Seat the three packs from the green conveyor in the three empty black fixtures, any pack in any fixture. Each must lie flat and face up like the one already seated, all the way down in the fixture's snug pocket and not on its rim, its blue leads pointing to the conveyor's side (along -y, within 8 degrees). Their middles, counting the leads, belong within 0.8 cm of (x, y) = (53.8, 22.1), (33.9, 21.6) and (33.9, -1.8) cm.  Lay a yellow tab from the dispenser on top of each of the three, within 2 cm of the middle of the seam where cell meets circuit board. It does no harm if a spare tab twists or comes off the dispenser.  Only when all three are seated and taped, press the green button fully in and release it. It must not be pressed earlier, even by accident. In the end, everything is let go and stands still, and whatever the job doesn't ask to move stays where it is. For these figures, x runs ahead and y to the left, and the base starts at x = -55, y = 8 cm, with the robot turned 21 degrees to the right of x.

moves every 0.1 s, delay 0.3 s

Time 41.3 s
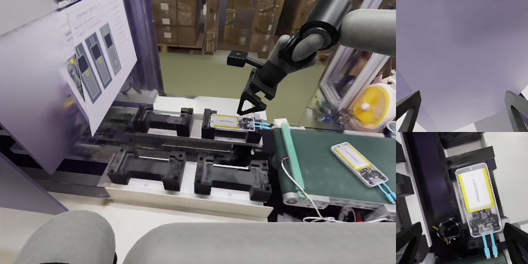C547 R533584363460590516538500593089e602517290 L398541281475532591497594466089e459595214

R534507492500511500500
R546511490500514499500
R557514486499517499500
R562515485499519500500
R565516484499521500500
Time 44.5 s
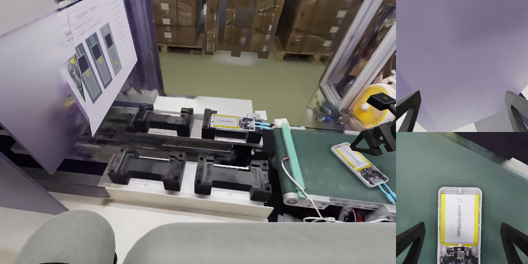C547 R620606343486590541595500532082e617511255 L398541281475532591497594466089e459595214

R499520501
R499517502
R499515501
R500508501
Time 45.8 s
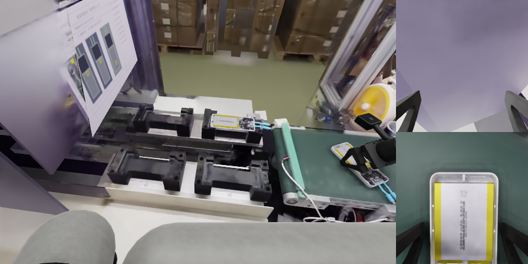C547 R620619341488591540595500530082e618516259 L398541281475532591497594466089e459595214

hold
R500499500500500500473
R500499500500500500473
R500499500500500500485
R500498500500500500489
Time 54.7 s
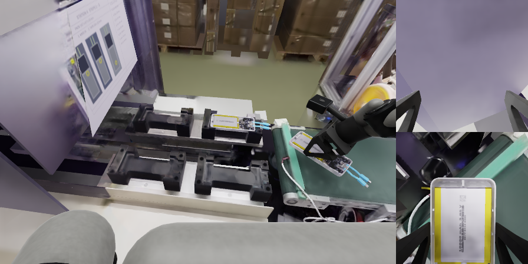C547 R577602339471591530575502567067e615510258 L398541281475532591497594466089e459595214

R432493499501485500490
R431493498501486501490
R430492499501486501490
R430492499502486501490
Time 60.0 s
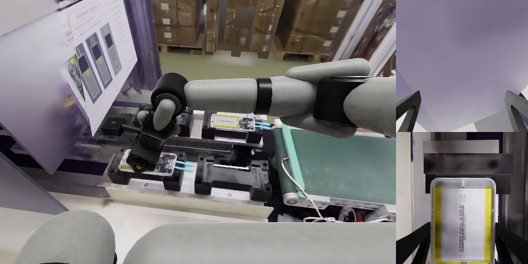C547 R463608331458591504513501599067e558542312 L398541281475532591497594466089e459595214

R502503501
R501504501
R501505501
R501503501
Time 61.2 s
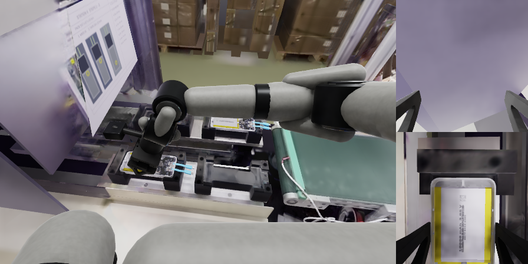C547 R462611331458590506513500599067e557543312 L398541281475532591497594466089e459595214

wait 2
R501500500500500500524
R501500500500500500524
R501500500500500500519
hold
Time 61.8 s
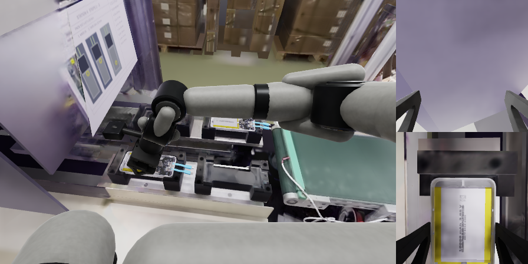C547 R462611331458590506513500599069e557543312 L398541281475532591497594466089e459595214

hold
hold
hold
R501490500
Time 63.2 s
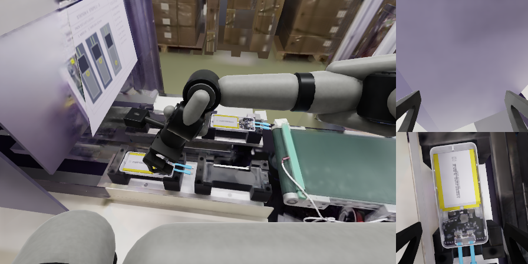C547 R483603328458590513532501595089e575530307 L398541281475532591497594466089e459595214

R563491506504519501500
R564494506504519501500e519465461
R563492507505519501500
R561491506504519501500
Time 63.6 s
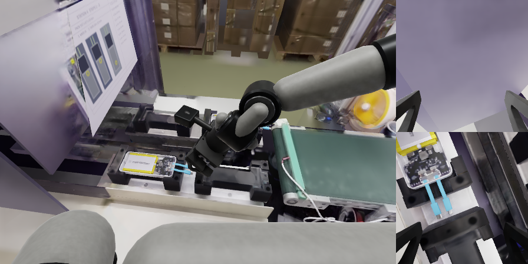C547 R506601331463589527553496585089e584507296 L398541281475532591497594466089e459595214

R562493504503520502500
R564494504504520502496
R563494504504519501500
R564495503504519501500
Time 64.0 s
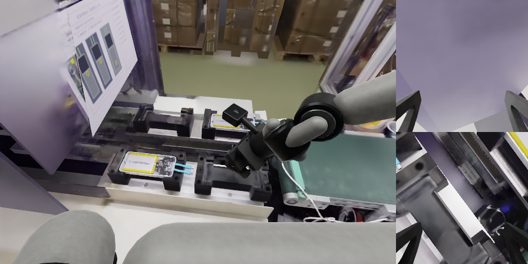C547 R534601331472587540575494566089e594498279 L398541281475532591497594466089e459595214

R563494505504519501500
R565495504504519501500
R564494504504519502500e519508461
R563495503504519502500e518510462
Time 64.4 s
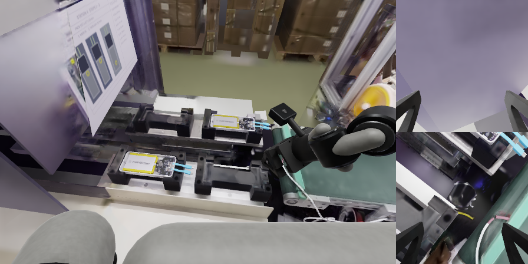C547 R556601331481585548588493547086e602498266 L398541281475532591497594466089e459595214

R566498501503520502500
R565500499502519501500
R564497501503519502500
R563497501503519503500
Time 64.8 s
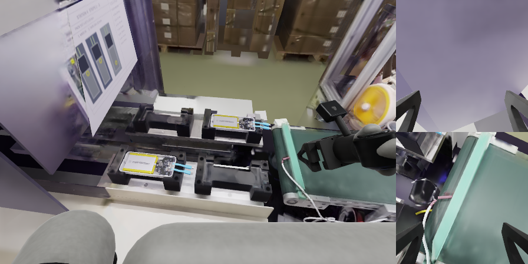C547 R581600332493582556597492523086e608500252 L398541281475532591497594466089e459595214

R563498500503519502500
R563497502503519502500
R562496503503519502500e506505496
R563497502504519502500e506506500
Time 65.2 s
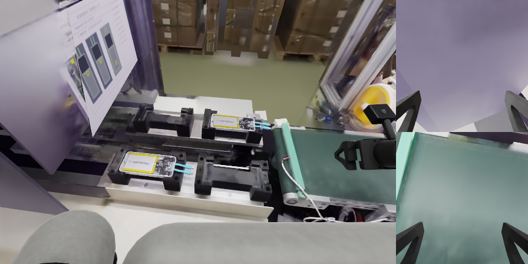C547 R611600331509581558600493494086e610502245 L398541281475532591497594466089e459595214

R564501497502519502500
R563508492501519502495
R560502501503517502495
R550503504504514502500
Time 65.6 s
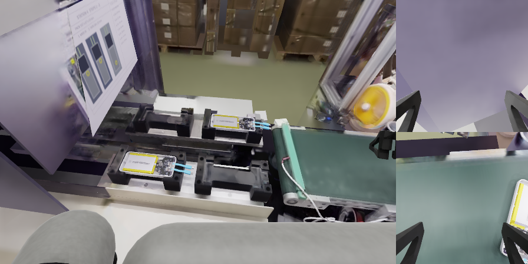C547 R636600332523579557595495469086e612504245 L398541281475532591497594466089e459595214

R541506503502512501500
R526506503501508501500
R518503505502505501500
R507500505502502502500
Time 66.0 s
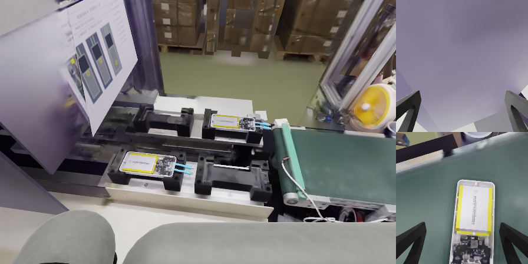C547 R656601330534577554587497450080e613506249 L398541281475532591497594466089e459595214

R502498504
R498496505
R499497504
R499497504
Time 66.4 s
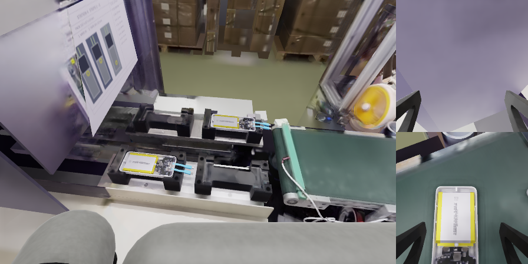C547 R663603330536577552584497445080e613508253 L398541281475532591497594466089e459595214

R499497503
R499498502
hold
hold
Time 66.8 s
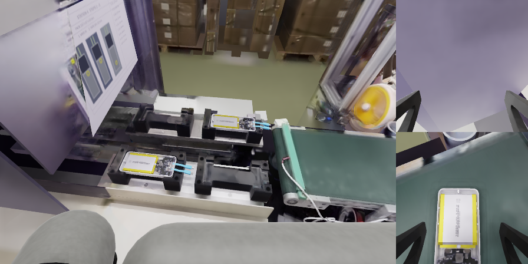C547 R663603331536577553584499445080e613508253 L398541281475532591497594466089e459595214

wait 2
R499506501
R498513503
R497520503
R497522503501500499500
R499521501
R500521499
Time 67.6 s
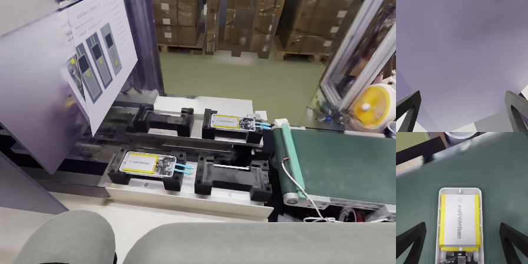C547 R662606332536577553584499445080e613509255 L398541281475532591497594466089e459595214

R501517499
R500514500
R500507501
R500502501
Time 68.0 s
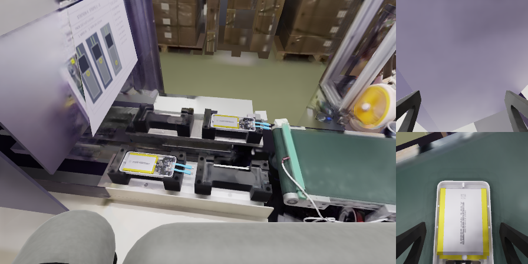C547 R662615332536577553584499445080e614513260 L398541281475532591497594466089e459595214

hold
hold
R501499500500500500475
R500499500500500500475
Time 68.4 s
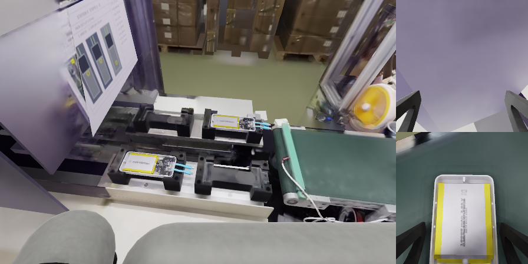C547 R661617333536577553584499445080e614515261 L398541281475532591497594466089e459595214

R500499500500500500486
R499499500500500500489
R500499500500500500489
R500499499500500500489
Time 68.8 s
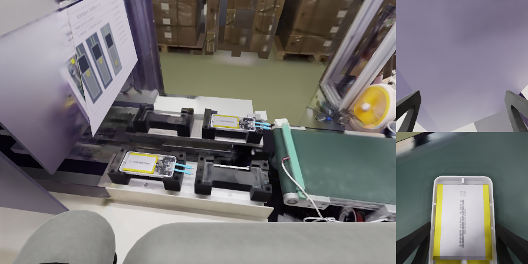C547 R662617333536576553584499445067e614515261 L398541281475532591497594466089e459595214

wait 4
R500490500
R500481500
R499467501500499499490
R501457501500499498490
R490462503500494498490
R478471506500489498490
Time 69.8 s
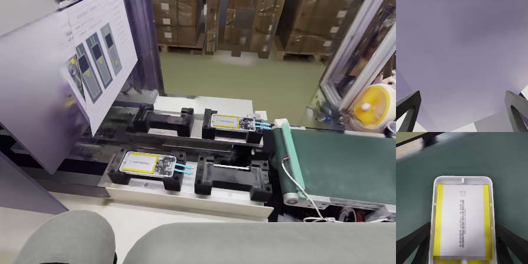C547 R660614334534577554584501446067e614513259 L398541281475532591497594466089e459595214

R460485509499482499490
R450490513500478499490
R443492516500475499490
R442493516500474499490
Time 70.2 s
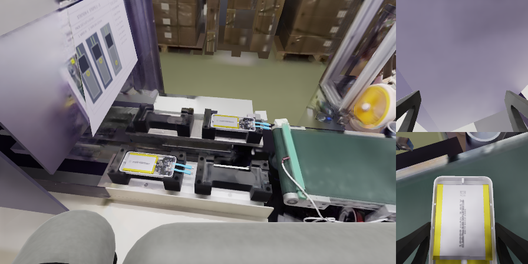C547 R650602336527577558591499459067e613507252 L398541281475532591497594466089e459595214

R442493516500474499490
R439494517500474500490
R438494518500475500490
R439495517500477499490
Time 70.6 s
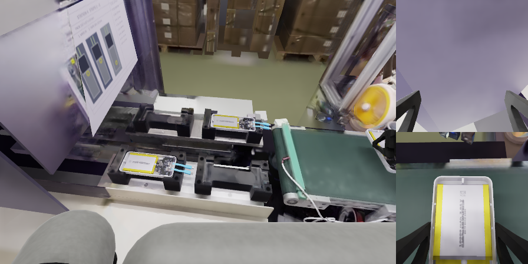C547 R630601341509577563599499488067e612505250 L398541281475532591497594466089e459595214

R439495516500478499490
R438496516500478499490
R439496516500478499490
R438496517500479499490
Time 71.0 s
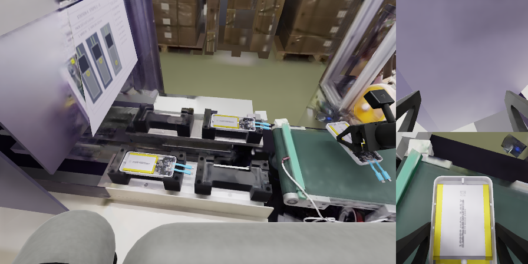C547 R606600347487577563598499521067e611504254 L398541281475532591497594466089e459595214

R438494519500480499490
R437494518500481499490
R437496517500481499490
R438497517501481499490
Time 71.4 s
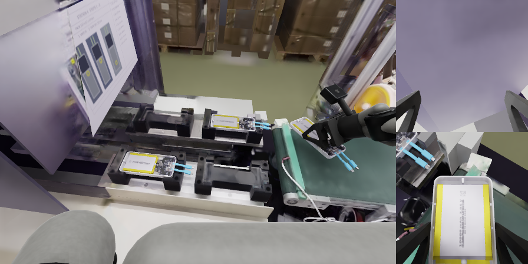C547 R579600354469578555587500550067e607504265 L398541281475532591497594466089e459595214

R439498517501482500490e487509533
R440499515500482499490e485510533
R440500515499482499490
R439501514499482499490
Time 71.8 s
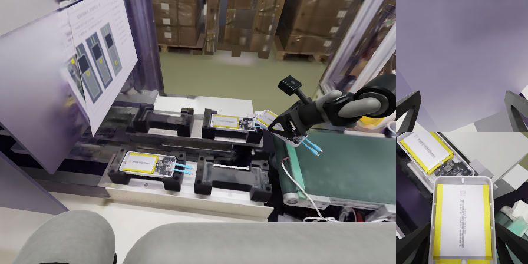C547 R557599360457577547574500568067e603505276 L398541281475532591497594466089e459595214

R438498516500482499490
R438498515501482499490
R438498515501482499490
R438499515500482499490
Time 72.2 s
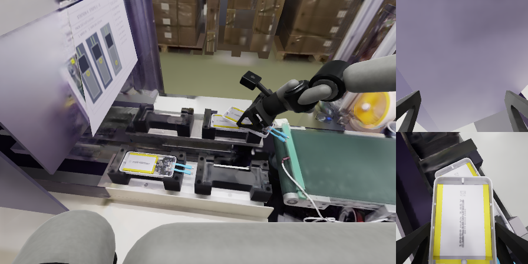C547 R530599366446578533553501585067e594510290 L398541281475532591497594466089e459595214

R437500514500482500490
R436499514500482500490
R437503513500485499490
R438505514500489499490
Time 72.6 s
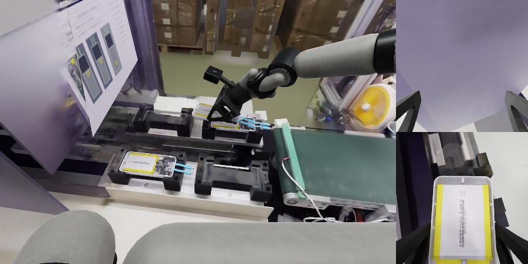C547 R510599372441578521534500594067e582514301 L398541281475532591497594466089e459595214

R445508510500493500490e457522515
R454510507500495500490e462521510
R469509504
R481507505
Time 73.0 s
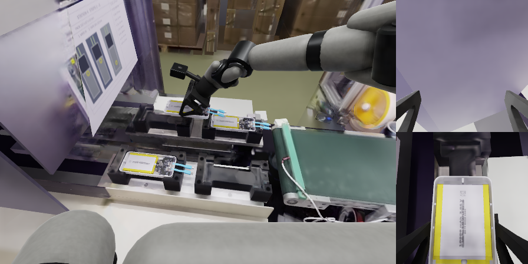C547 R483600379438578510515499599067e563522310 L398541281475532591497594466089e459595214

R490501503
R498499503
R501498502
R501498502
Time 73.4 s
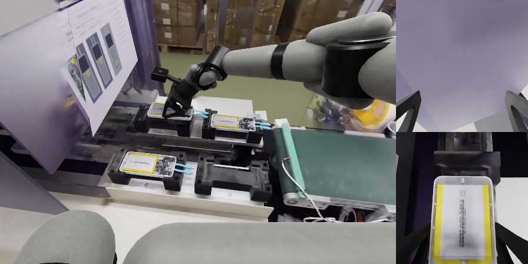C547 R474604380437577508513500599067e554527312 L398541281475532591497594466089e459595214

R501498501
R501498501
R501498502
R500498502
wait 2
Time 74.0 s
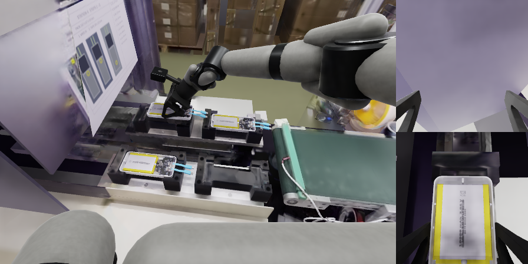C547 R475604380438578508513500599067e553528312 L398541281475532591497594466089e459595214

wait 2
R495500500
R490502501
R486505500
R486507498
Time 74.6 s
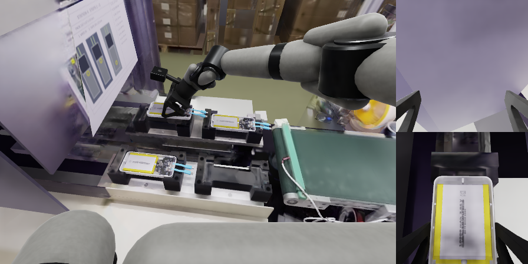C547 R474604381438578509514499599067e552528312 L398541281475532591497594466089e459595214

R492508498
R496507500
R500505500
hold
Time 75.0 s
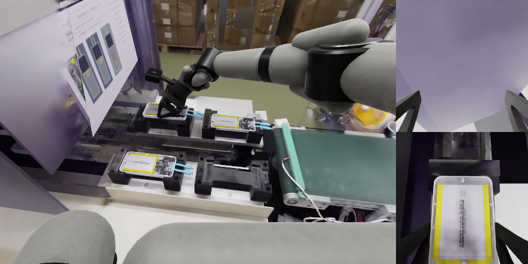C547 R470605381438578509513499599067e549529312 L398541281475532591497594466089e459595214

hold
hold
hold
hold
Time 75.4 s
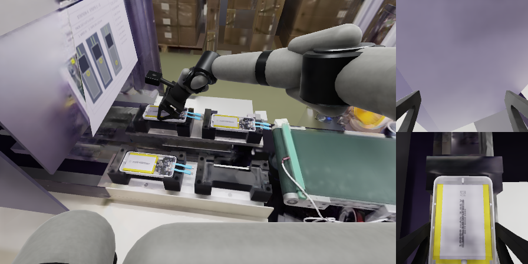C547 R470607381438578509514500599067e548531312 L398541281475532591497594466089e459595214

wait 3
R500502500
R500503500
R501505501
R501503501
R500504501
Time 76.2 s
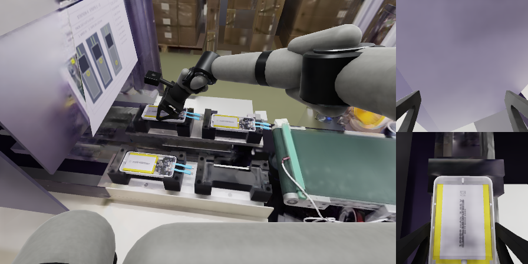C547 R469607381438578508513500599067e548531312 L398541281475532591497594466089e459595214

R500504501
R500505500
R500504500
R500504500
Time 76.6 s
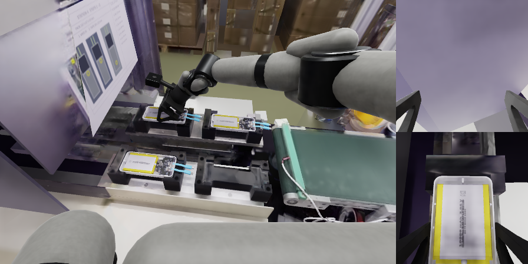C547 R470609381438578508513500599067e547532312 L398541281475532591497594466089e459595214

R500504501
R500504501
R501503500
R501503500
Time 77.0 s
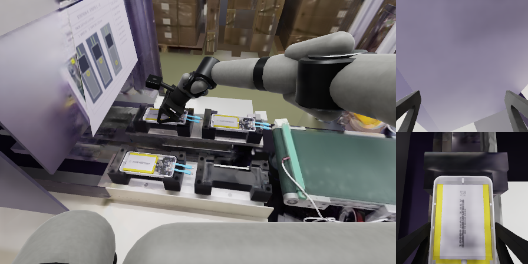C547 R470611381438578508513500599067e547533312 L398541281475532591497594466089e459595214

R501502500
R501502500
R502503500
R502503500
R500500500
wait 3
